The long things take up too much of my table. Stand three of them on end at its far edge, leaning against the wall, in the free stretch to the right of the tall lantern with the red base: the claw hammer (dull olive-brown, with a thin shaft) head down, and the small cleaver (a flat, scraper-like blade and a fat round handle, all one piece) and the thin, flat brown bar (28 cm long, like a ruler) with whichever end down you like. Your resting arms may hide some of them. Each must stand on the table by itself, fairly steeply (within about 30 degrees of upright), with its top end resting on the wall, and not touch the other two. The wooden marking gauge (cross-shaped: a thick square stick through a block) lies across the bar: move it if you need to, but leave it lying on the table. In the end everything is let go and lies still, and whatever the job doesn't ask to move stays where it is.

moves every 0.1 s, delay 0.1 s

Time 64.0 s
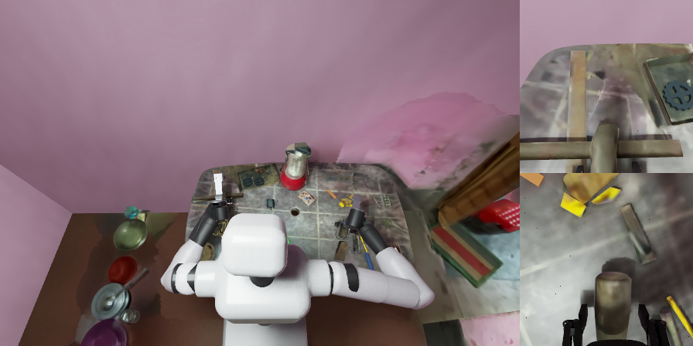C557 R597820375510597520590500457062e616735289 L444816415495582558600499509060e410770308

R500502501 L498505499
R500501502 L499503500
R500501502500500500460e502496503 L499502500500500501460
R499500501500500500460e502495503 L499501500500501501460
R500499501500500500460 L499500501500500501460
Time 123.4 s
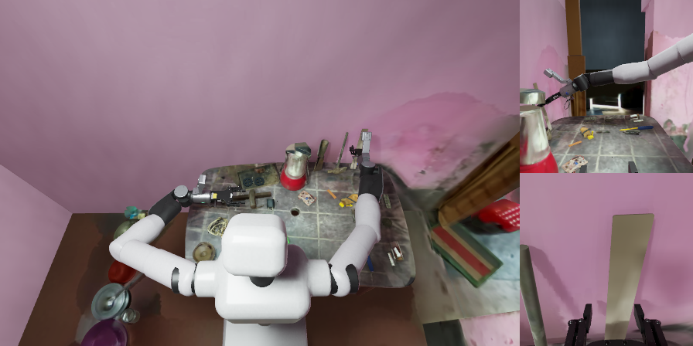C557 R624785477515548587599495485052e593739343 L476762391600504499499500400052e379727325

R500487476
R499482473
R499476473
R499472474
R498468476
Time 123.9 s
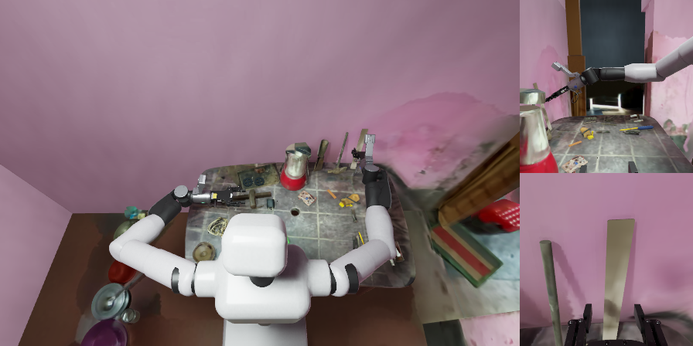C557 R623776465515548586599495485052e603741328 L476762391600504499499500400052e379727325

R498465478
R498468481
R499471483e508499485
R500480487e504501489
R500486491
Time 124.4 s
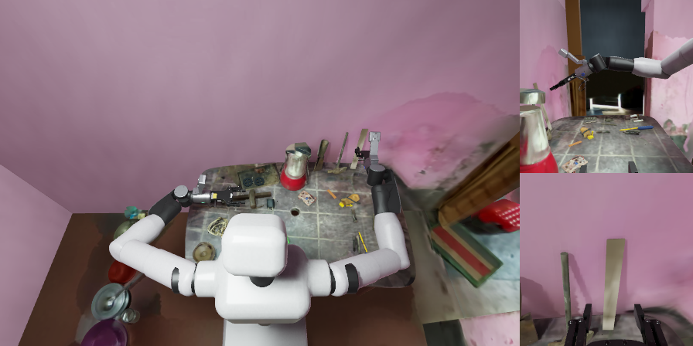C557 R621761456515548586599495486052e610739319 L476762391600504499499500400052e379727325

R501494495
R502498498
R502500500
hold
hold
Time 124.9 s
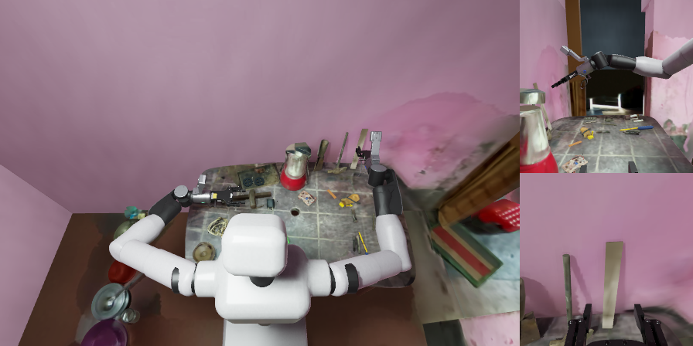C557 R621758454515548587599495486052e610739317 L476762391600504499499500400052e379727325

hold
hold
hold
hold
hold
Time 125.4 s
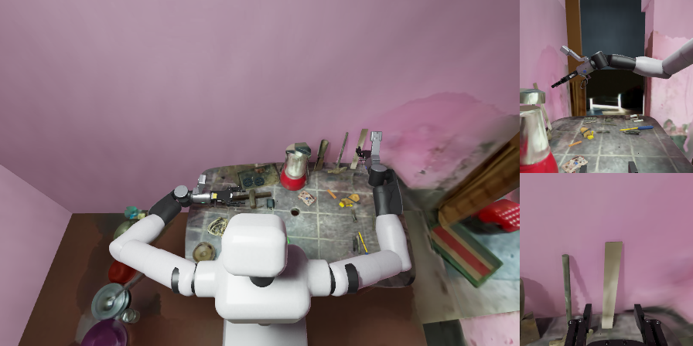C557 R621758454515548587599495485052e610739317 L476762391600504499499500400052e379727325

hold
hold
hold
hold
hold
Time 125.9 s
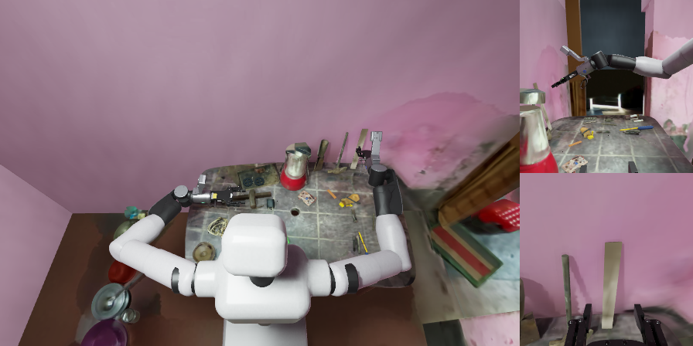C557 R621758454515548587599495485052e610739317 L476762391600504499499500400052e379727325

done
